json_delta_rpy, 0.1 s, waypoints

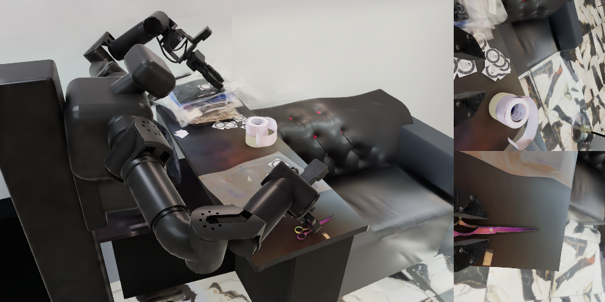R 484 -275 19, 52 17 -84, 30 -95 0, 30. L 403 398 211, 66 -24 -71, -34 -94 0, 45. Camera -24 -1018 844, 26 80 -54, 95 -30 0

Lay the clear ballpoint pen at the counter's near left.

{"right": {"position": {"x": 0.2, "y": 0.0, "z": 20.2}, "rotation": {"roll": 0.1, "pitch": -0.2, "yaw": -0.1}}, "left": {"position": {"x": -0.7, "y": -0.5, "z": -0.1}, "rotation": {"roll": 0.0, "pitch": 0.0, "yaw": -0.1}}}
